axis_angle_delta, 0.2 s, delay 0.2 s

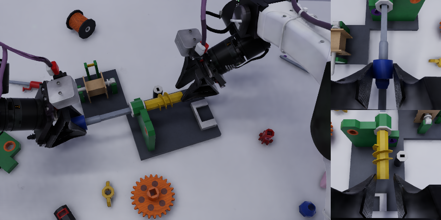R 373 -60 101, -27 82 -51, 95 32 2, 27. L 299 150 89, 28 -82 -50, -95 -32 1, 30. Camera 3 12 706, 47 -5 -88, -1 -100 5

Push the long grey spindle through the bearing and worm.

right position: 0.0 -0.9 -0.8; rotation: -0.52 0.85 0.02 1.5; gripper: 1.6
left position: -0.1 0.0 -0.1; rotation: 0.01 0.70 0.71 0.7; gripper: 0.0
